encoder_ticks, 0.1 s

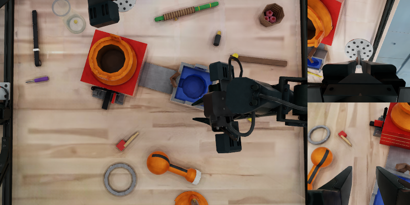R joints -3 75 54 -25 -10 -1, 1 -91 192, -11 71 -70, 99 5 -10, 28. L joints 41 119 118 -71 10 33, 276 91 205, 7 -39 -92, 99 12 2, 11. Camera -4 4 865, 4 1 -100, -1 -100 -1
2009,2904,2663,1766,1936,2032,28,2520,3402,3394,1237,2159,2420,11

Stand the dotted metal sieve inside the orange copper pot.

1925,3037,2717,1889,1881,2017,27,2484,3335,3408,1149,2178,2463,0
